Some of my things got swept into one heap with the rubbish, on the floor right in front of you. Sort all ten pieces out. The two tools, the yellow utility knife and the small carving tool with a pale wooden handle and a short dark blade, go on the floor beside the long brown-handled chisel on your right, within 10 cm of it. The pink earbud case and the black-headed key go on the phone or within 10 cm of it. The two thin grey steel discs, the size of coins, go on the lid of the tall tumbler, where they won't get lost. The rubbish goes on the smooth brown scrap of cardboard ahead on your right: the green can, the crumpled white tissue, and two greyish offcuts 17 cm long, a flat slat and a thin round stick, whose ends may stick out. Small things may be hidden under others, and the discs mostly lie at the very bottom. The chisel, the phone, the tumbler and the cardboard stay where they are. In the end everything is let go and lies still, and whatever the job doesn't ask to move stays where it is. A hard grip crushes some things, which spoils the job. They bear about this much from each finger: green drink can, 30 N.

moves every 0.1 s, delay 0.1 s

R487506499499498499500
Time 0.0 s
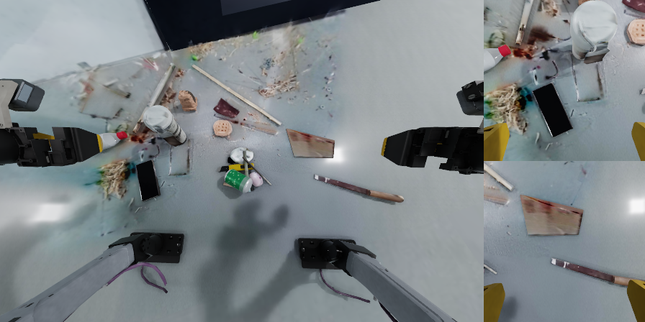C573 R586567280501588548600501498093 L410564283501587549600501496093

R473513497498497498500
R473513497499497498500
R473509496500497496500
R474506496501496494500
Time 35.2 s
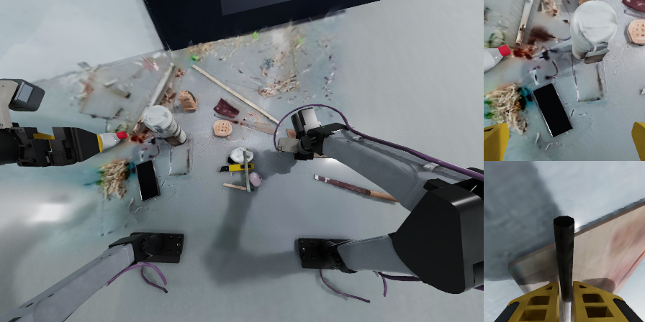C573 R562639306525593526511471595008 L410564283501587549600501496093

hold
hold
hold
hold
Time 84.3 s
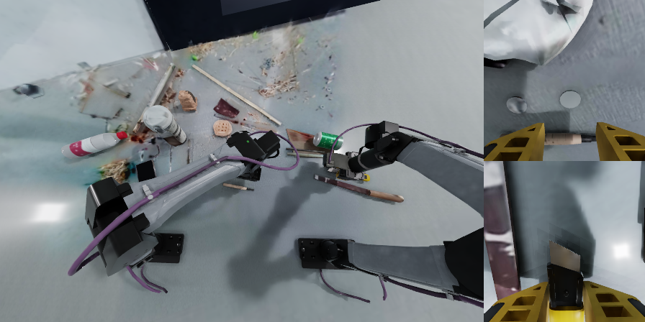C573 R597640281498600497525503597022 L501632278499600500598501481036

R502498500 L502502499
R502497500 L501501499
R502497500
R502497500
R501498500501500499514 L501508500
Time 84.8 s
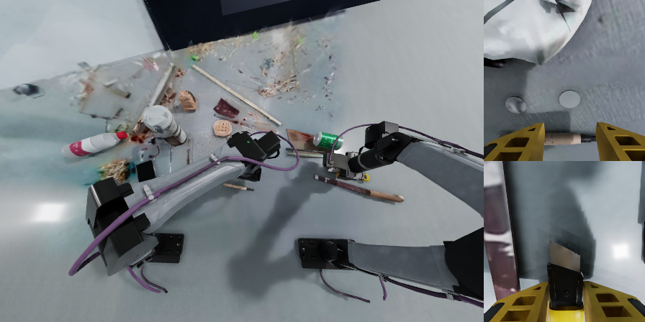C573 R597640281498600497524503597022 L501632277499600500598501481036

R500499500500500500514 L501514501
R500500500500500500510 L500517501
L500517500
L500514500
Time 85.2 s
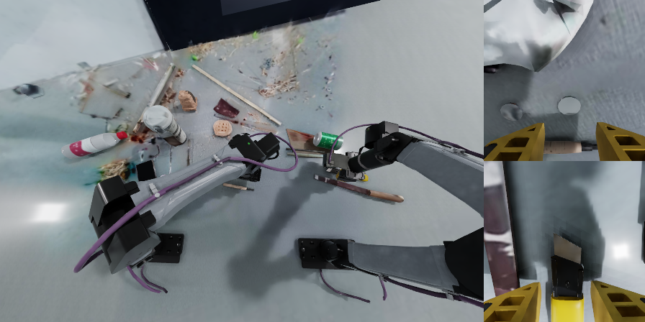C573 R597640281498600497524503597035 L502635277499600500598501481036

L501511501
L501511501
L500512500
L499512500
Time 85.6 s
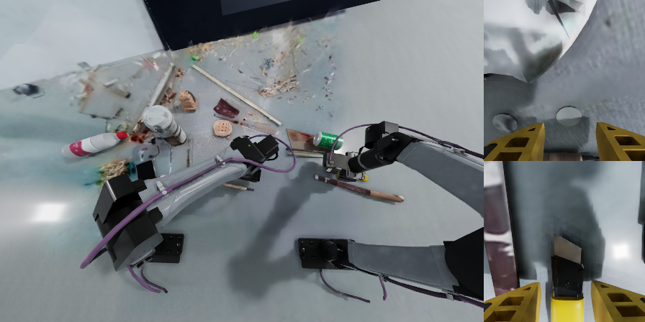C573 R597640281498600497524503597035 L502638278499600500598501480036

L499509500
L500506500
L500504500
L499503500
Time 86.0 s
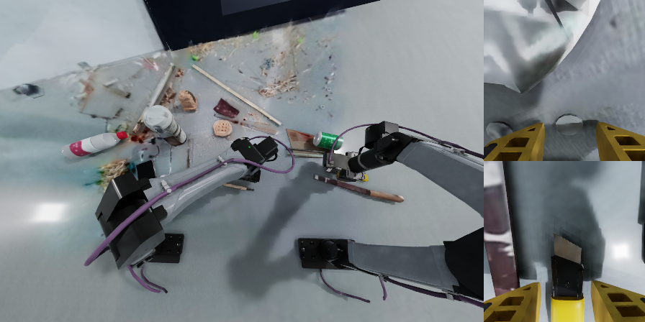C573 R597640281498600497524503597035 L502640278500600500598500480036

L499503499
L498503499
L498503499
L498503499
L498503499
L498503499
L499503499
L499502499
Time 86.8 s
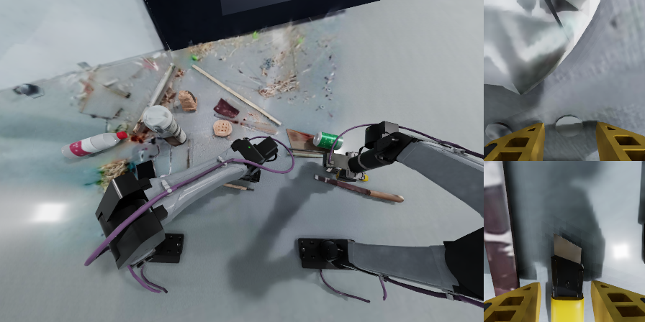C573 R597640281498600497524503597035 L502640278499600500598501480036

hold
hold
hold
L500501500
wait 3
L500504500
L500503500
L500503500499500500495
L499502500499500500495
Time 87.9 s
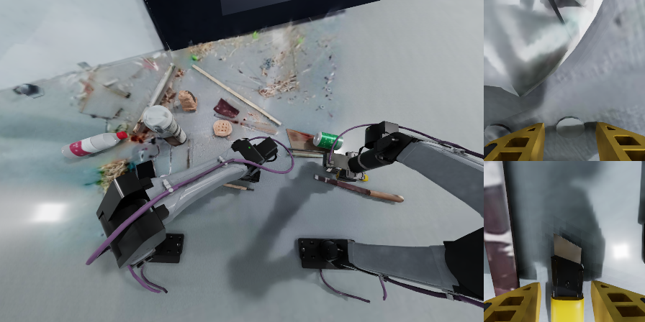C573 R597640281498600497524503597035 L502641278499600500598501480035

L499502500499500500494
L499502500499500500494
L499502499499500501494
L499502499499500501494
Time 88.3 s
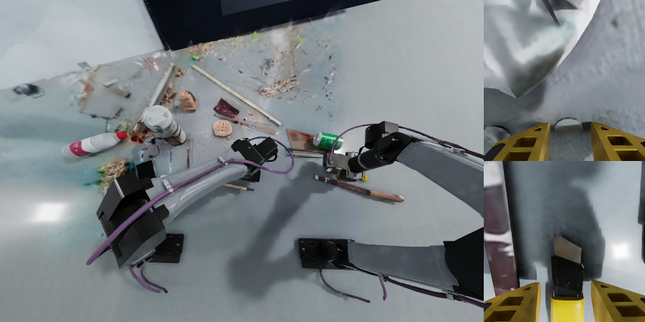C573 R597640281498600497524503597035 L502641278500600500598501480027

L499502500499500501494
L499502500499500501494
L499502500499500501494
L499502500499500501495
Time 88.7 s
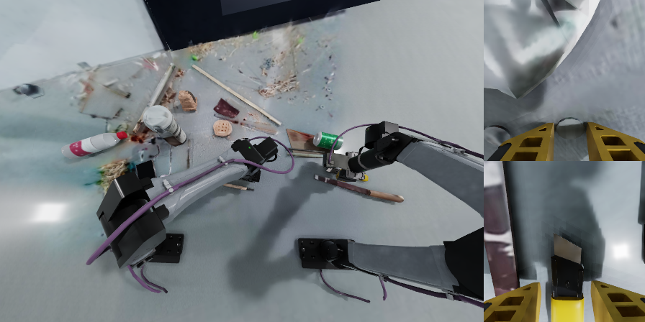C573 R597640281498600497524503597035 L502641278500600500598501480021

L499502500499500501495
L499502500499500500507
L499502500
L499501500
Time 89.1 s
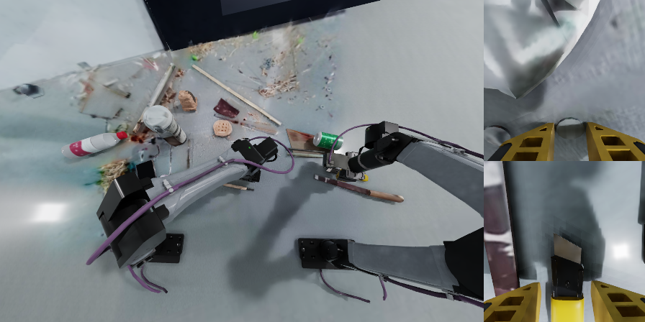C573 R597640281498600497524503597035 L502641278500600500598501480021

hold
L500500500500500500500
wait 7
R500483500 L500487500
R500466500 L500473500
R494444502500500500540 L494451504
R488427503501499500540 L488431508502499500500
R474436500500498500539 L479429513503498499500
